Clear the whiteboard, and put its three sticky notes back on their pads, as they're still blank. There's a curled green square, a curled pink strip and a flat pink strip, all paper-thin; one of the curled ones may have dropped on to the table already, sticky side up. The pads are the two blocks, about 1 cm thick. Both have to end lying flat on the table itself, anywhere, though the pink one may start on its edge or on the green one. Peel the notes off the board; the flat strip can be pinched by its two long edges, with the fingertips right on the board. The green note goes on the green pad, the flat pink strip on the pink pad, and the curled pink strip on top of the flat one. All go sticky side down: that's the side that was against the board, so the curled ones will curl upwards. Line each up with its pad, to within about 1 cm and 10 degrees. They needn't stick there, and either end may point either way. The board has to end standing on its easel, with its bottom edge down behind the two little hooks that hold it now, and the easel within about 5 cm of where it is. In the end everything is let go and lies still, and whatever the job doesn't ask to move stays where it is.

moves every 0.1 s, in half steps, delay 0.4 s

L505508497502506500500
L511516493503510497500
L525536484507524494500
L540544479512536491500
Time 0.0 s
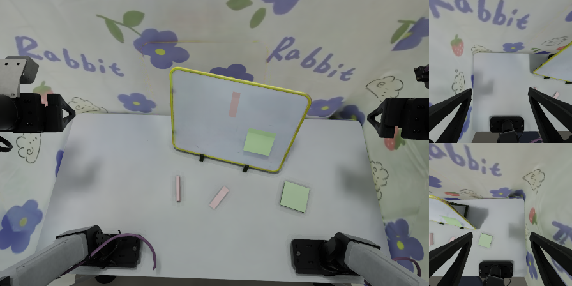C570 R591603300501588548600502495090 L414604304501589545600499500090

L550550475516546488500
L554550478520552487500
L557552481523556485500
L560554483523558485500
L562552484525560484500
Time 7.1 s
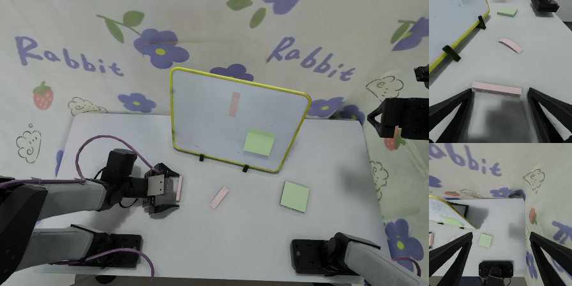C570 R591603300501588548600502495090 L471676276582558504507497400090

hold
hold
hold
L500500500500500500479
L500500500500500500479
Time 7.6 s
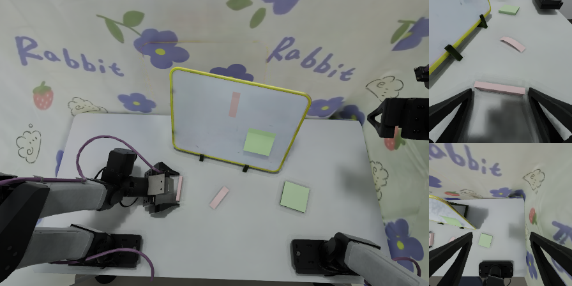C570 R591603300501588548600502495090 L471677277581558505507499400090

L500500500500500500488
hold
hold
hold
hold
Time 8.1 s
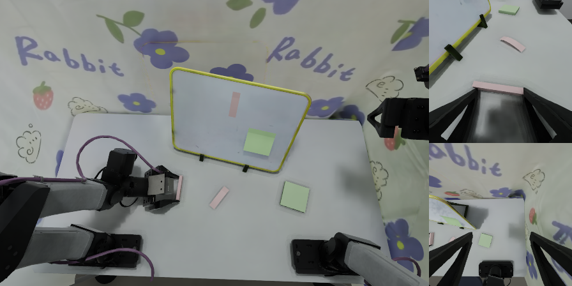C570 R591603300501588548600502495090 L471677277581558505507499400070

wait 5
L500500502500500500510
L499500504500500500510
L499498504500500500513
L501498506500502500508
L502496508500506500508
L504496507500510500500
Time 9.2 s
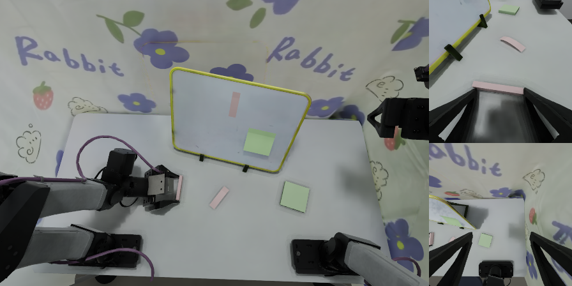C570 R591603300501588548600502495090 L471677277581558505507499400076

L503496503500514500500
L503498497500518498500
L503496493498520498500
L504494491497522497500
L506492490497520495500
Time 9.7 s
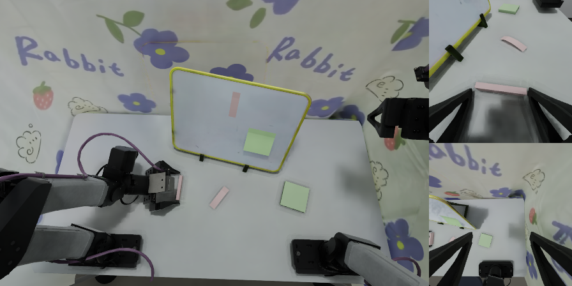C570 R591603300501588548600502495090 L471677279581559504505500400089

L505492487495516495500
L503494485495510495500
L503492487495506495500
L504492489495504495500
L504492491495504495500
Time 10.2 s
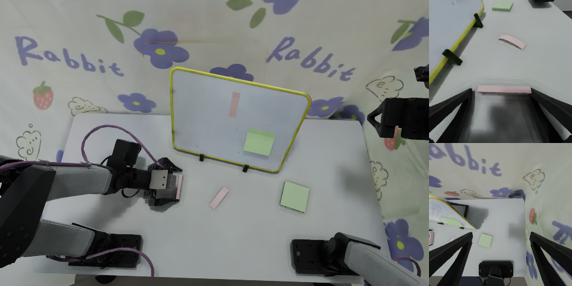C570 R591603300501588548600502495090 L471677280580560497495501400089

L503492495497504495500
L503492497
L502496500
hold
hold
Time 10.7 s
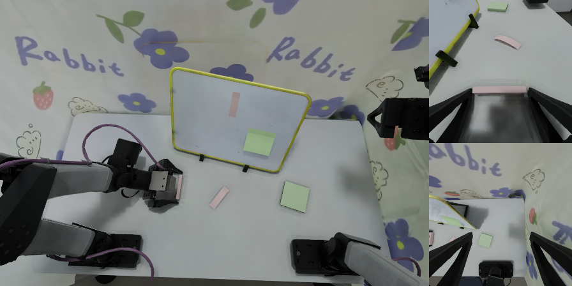C570 R591603300501588548600502495090 L472677279580560493491500400089

hold
hold
L498500502500498500480
L498500502500498500480
L500500502500498500488
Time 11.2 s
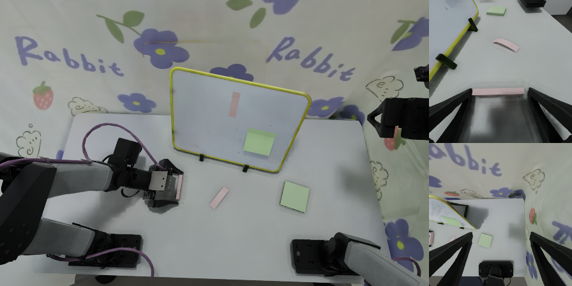C570 R591603300501588548600502495090 L472676278581558492490499400089

L500500500500500500494
L500500500500500500494
L500500500500500500494
L500500500500500500504
hold
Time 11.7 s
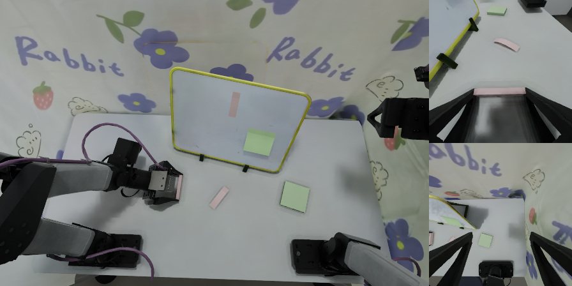C570 R591603300501588548600502495090 L472676278581558492491499400075

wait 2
L500498500501500506500
L500494500500500510500
L500488500503500524500
L498484502504500538500
L498488502505498548500
L492500502502494557500
L487512497499492562500
L483516498500490564500
L482514502502490565500
L481512506506490564500
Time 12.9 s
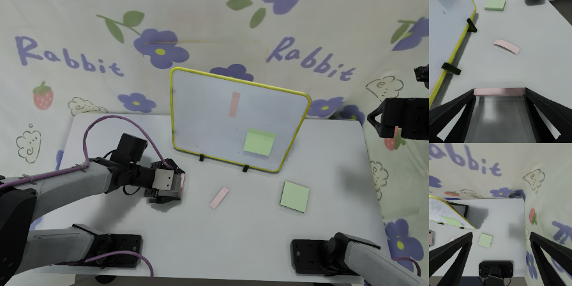C570 R591603300501588548600502495090 L474672279573568493488502401075

L479510507508490564500
L477512507508488564500
L474514504506488566500
L475510506508490566500
L475508506508490566500
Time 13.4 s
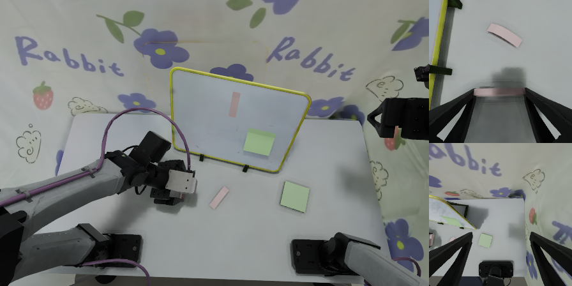C570 R591603300501588548600502495090 L476673278547588493486499401075

L473506506510490565500
L470504505510492565500
L468500505510492565500
L468498505512494565500
L468498503512494565500
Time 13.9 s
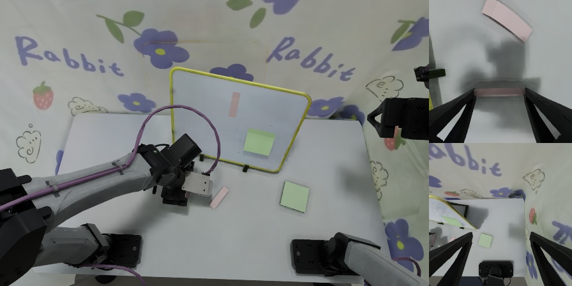C570 R591603300501588548600502495090 L478674278515599496487497401075

L466502502511496557500
L464504502509496551500
L462500502509498539500
L464500504509498531500
L464504502508500527500
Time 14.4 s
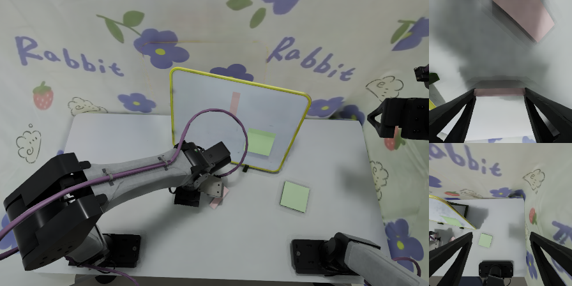C570 R591603300501588548600502495090 L480676278483598499490497401075

L468502503505500523500
L472502502504502520500
L471502500504502518500
L473500500504502518500
L473500500504502518500
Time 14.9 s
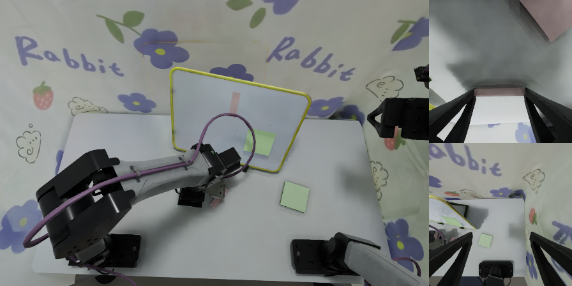C570 R591603300501588548600502495090 L479677278470595500492498400075

L473500500503502516500
L473500500503502516500
L477500499503502514500
L482500500502502510500
L487500499
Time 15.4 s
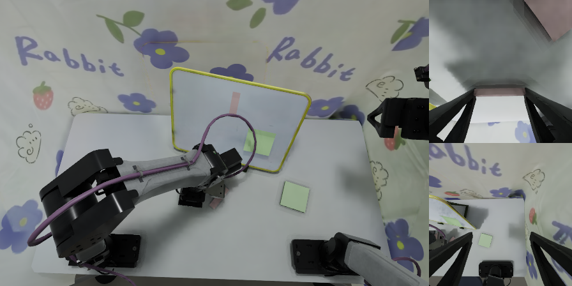C570 R591603300501588548600502495090 L478677278468595501492498400075

L494500499
hold
hold
hold
hold
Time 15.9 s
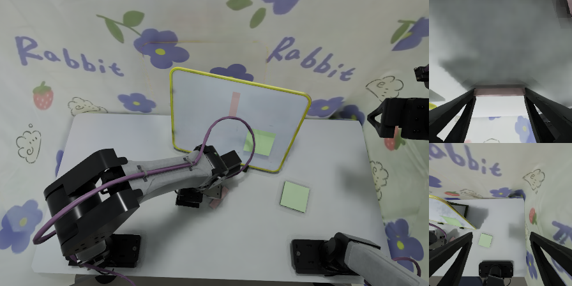C570 R591603300501588548600502495090 L475677279462592503491499400075

L502498500500500498515
L502498500500500498515
L502496500500500498511
L504496499
L504490499
L504486501
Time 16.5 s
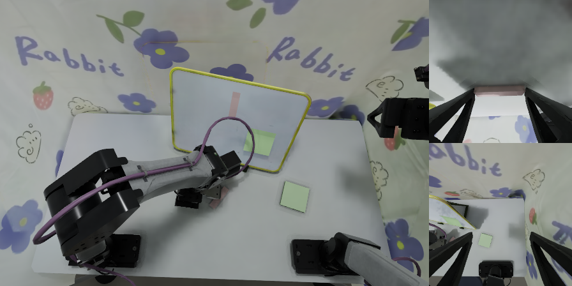C570 R591603300501588548600502495090 L475677278461592503491499400083

L508464500
L515444501
R494502501 L519418504501498496500
R486504501502500500500 L522398505505496493500
R484504502504502499500 L515402503505496493500
R460508505510504498493 L497406503506488490500
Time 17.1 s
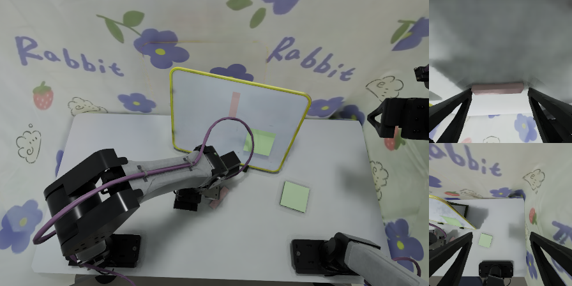C570 R591603300501588548600502495090 L474676278459591502491498400089

R439508510518508496493 L480412504506482490500
R443506511518508496500 L481428506506480490500
R444504516522514497493 L476436513509476486500
R446504522524518497493 L473448516513474483500
R431510523526518496500 L467450518514470480500
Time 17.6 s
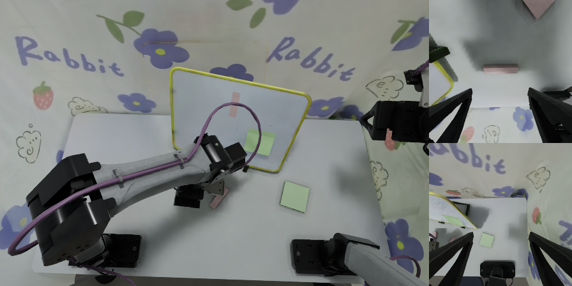C570 R586605299500588548600502496086 L476662279462592503493500400089

R456500522522518497500 L476462511511478485500
R462496525524522499493 L478466511509476486500
R457498526526524498493 L476466511511474485500
R431506521528520496500 L467462516513470483500
R453500519524518499500 L476466513511476483500
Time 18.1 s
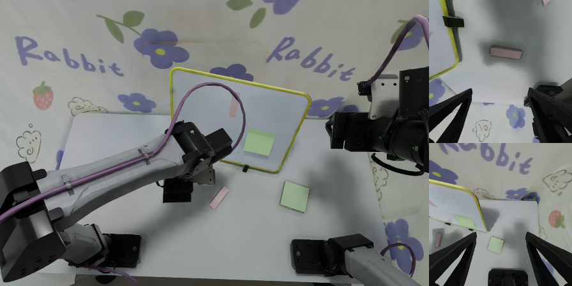C570 R569609299500584555600500499077 L470652281467594504507506400089

R459498526526522498492 L476464513511478483500
R455502526526524498492 L476466511511476483500
R430508526528520496500 L469462515514472480500
R451506521522518499500 L478468511513478485500
R456502524524520499493 L478468511513478483500
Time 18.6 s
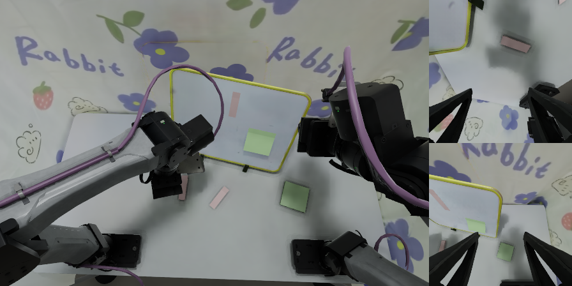C570 R556612300504577563600499495069 L464647284472596505522512403089

R449500521527520500493 L476468513513476483500
R429504520528518498500 L469462517514470480500
R449502518524516499500 L479468515513478485500
R453496521527518500493 L481468515513478485500
R447490522529518502493 L479466517513476483500
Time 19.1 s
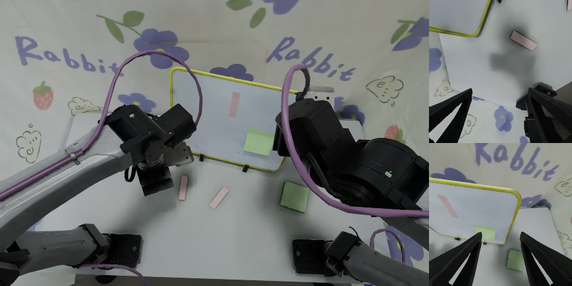C570 R545615302510571570599497489058 L458642286478597507536515408089

R425496521531516499500 L472460521516472480500
R440492517527512500500 L479464517515478482500
R445486518530514504493 L481462516516478482500
R443482521531516503493 L480460521516476480500
R425488521531514501500 L475454524518472480500
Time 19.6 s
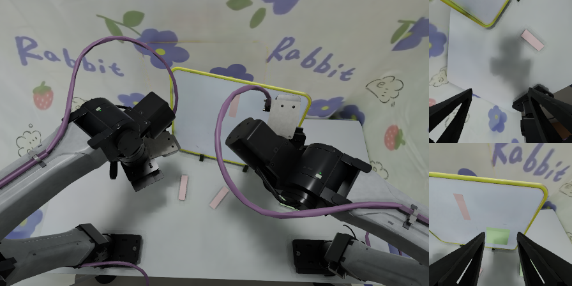C570 R531620303515564576599495485050 L451638288482598509551517416089

R425504533531514499495 L466444530523466476500
R438510544529514500500 L463434535527462474500
R466504549525512503500 L455428539530458471500
R482496549521510503500 L453426539530458471500
R496484536517508502500 L455426539530458471500
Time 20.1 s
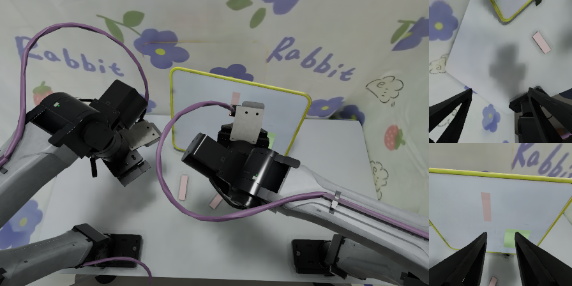C570 R517623305518555581598495481042 L444633290486598512566518427089

R501484524514506499500 L455426539531460473500
R502490516509504496500 L456426541533460472500
R502490510509504496500 L456426541533460472500
R504492509507504494500 L458424540535460474500
R504492509507504494500 L462428539534464476500
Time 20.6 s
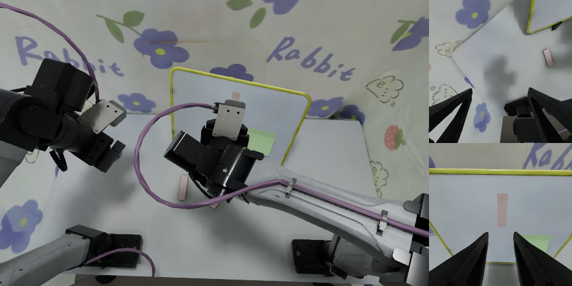C570 R510626311520549585597499477039 L432623294493598521586516451089

R504494507507504494500 L473436535530472479500
R501494506505502497500 L478442531529478481500
R501494504 L484446530527482484500
R500494502 L484450530526484486500
L486452530525486490500
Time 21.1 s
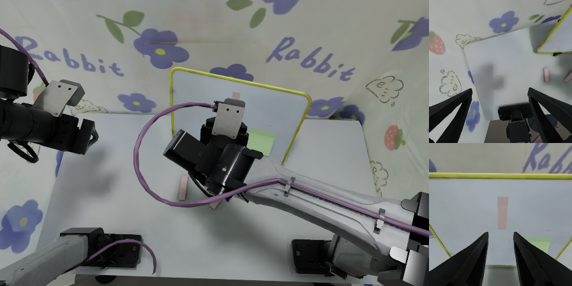C570 R510626312521547586597499477039 L421615298498595530597509479089

L488456529523488491500
L492460528521492493500
L492462528519492494500
L490462529519492494500
L488462527521490493500
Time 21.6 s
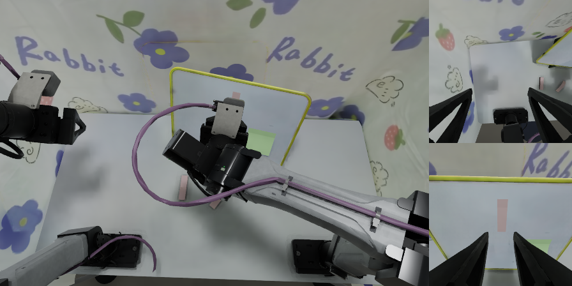C570 R510625313523544587597498476039 L417610300500593536600503492089

L489464525519492494500
L495468524520496496500
L499468525518498498500
L499470525518500498500
L499470525518500498500
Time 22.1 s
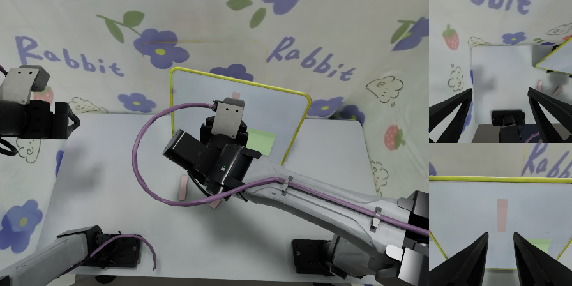C570 R510625313523544587597498476039 L415608301500592538600500498089

L499470525518500498500
L499474523516500500500
L498480519513500501500
L498488511508500500500
L499492506
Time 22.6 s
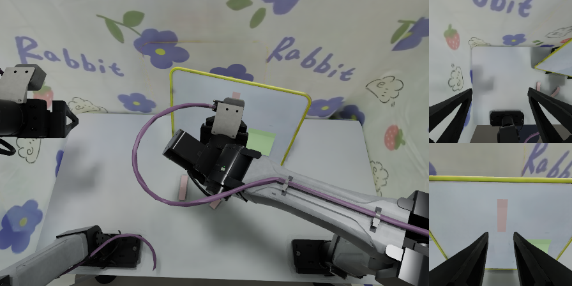C570 R510625313523544587597498476039 L414607302501592540600499499089

L500496502
hold
hold
hold
hold
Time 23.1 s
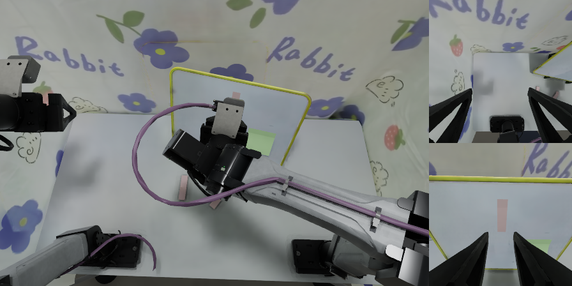C570 R510625313523544587597498476039 L414604304501589545600499499089

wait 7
R504506509
R509510521
R510514528500502502500
R512518528
R507522523
R504524518
R503522514
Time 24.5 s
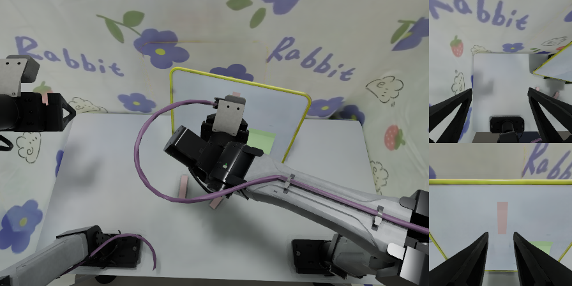C570 R511625315522544587597500475039 L414604304501589546600499499089

R503524512
R503526514
R503526514
R502526510
R501528506497498495500
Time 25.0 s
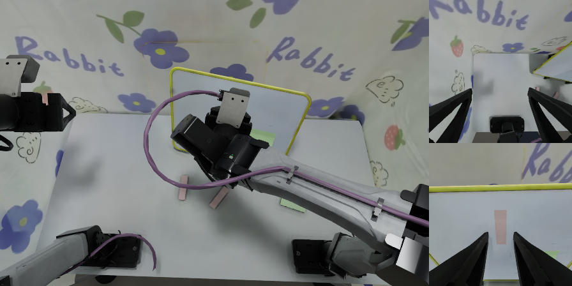C570 R512626320522544587597502474039 L414604304501589546600499499089

R500528502495498495500
R500528500495498495500
R502528500495500495500
R500526500497500495500
R502524500497500495500
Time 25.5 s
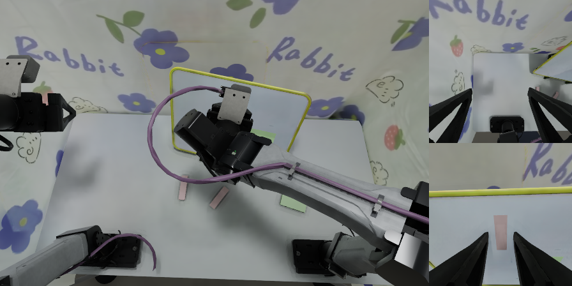C570 R513626322522544587597503475039 L414604304501589545600499499089

R500522500497500495500
R500516500
R500508500
R500508500
R500508500
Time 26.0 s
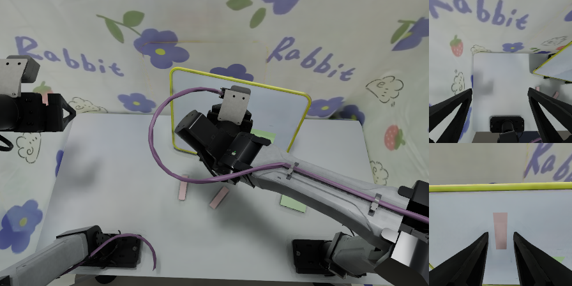C570 R513627322522545587597502475039 L414604304501589545600499499089

R500506500
hold
hold
hold
hold
R502502500500500500474
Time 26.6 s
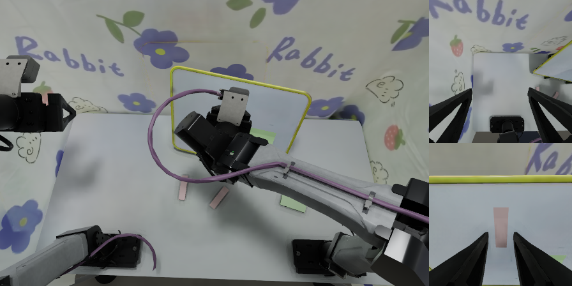C570 R513629322522545587597500475039 L414604304501589545600499499089

R502502500500500500474
R500500500500500500486
R500498500500500500495
R500498500500500500495
R500498500500500500495
R500498500500500500505
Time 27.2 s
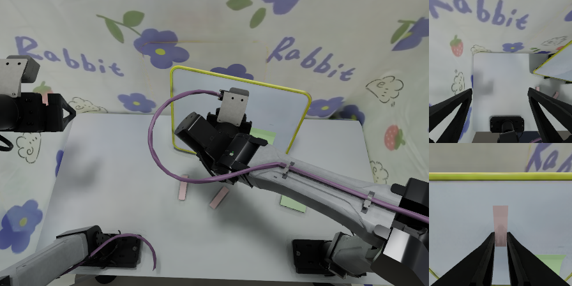C570 R513629322523545587597500475018 L414604304501589545600499499089

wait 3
R500496498496500501500
R499494496491500504500
R497488484481500506500
R492482475473500508500
R486478454469500509500
R480476437471500508500
R475502424467498507500
R466528413462496504500
R463554418456494504500
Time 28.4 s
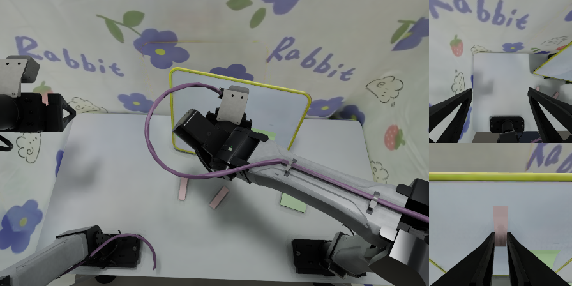C570 R512628320522553582597499475018 L414604304501589545600499499089

R463562426452494505500
R474542446464498506500
R470540447465496508500
R463542443463496508500
R467532452469496507500
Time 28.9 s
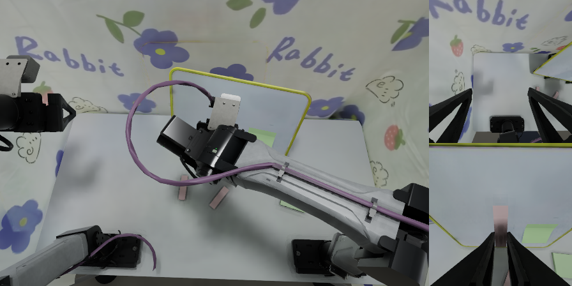C570 R506631308517570569597498478018 L414604304501589545600499499089

R462540447467494507500
R461544443463494508500
R467532452469494507500
R460536447465494508500
R458540442461492509500
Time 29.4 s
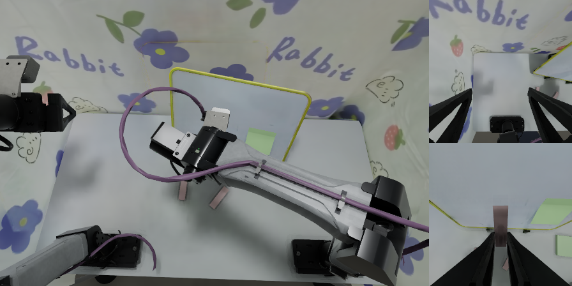C570 R501641301514584552598496480018 L414604304501589545600499499089

R464530451469494507500
R464536447467494507500
R464534447467492507500
R462530449469492507500
R467526452471492506500
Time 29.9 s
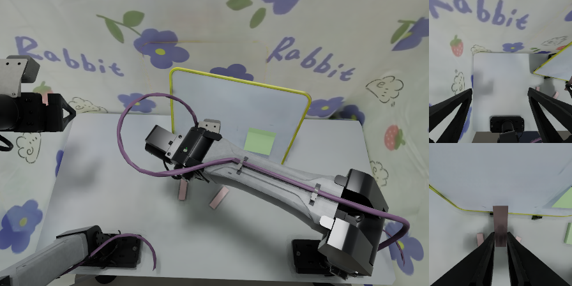C570 R494650294509594533599496483018 L414604304501589545600499499089

R470520456475492506500
R475514461479492505500
R476510466482494504500
R481508469484494503500
R484504473488494503500
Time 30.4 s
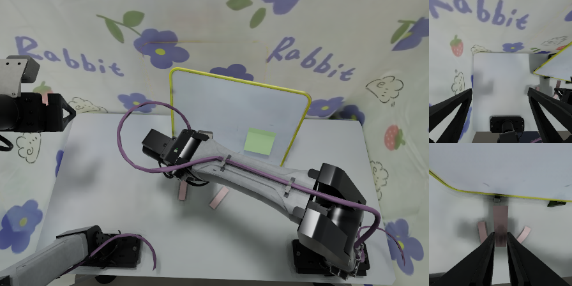C570 R489659287505599516599497486018 L414604304501589545600499499089

R484502475488494501500
R484502475490492500500
R484504475490492500500
R490502474490494500500
R491498479492494500500
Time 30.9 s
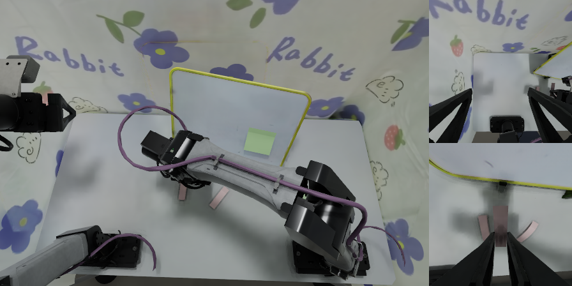C570 R487662284503600506599498487018 L414604304501589545600499499089

R492494483496494501500
R495492485498494500500
R495492487
R495492487
R497492488
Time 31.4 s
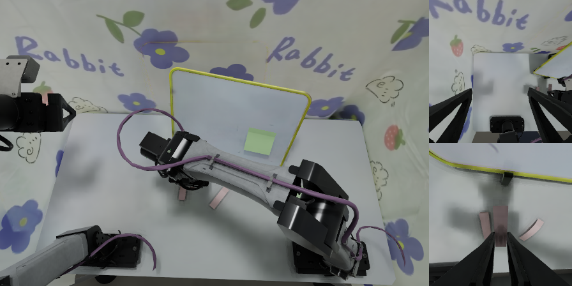C570 R485664282502600501599498488018 L414604304501589545600499499089

R498492492
R500492498
R500492500
R500494502
hold
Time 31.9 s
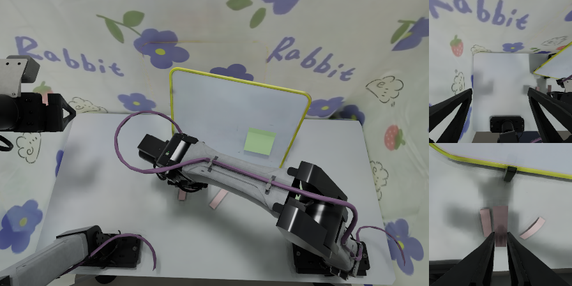C570 R484664280502600501600498490018 L414604304501589545600499499089

hold
hold
hold
hold
R489504496
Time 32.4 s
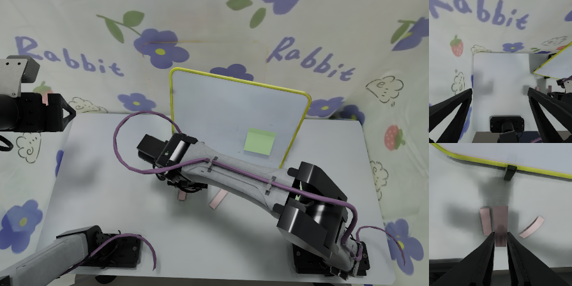C570 R484664280502600500600498491018 L414604304501589545600499499089

R477508491
R461522482
R456536475
R463548473497502495500
R475554481497504495500
R483548489499506496500
R487542495
R485538497
R487538499
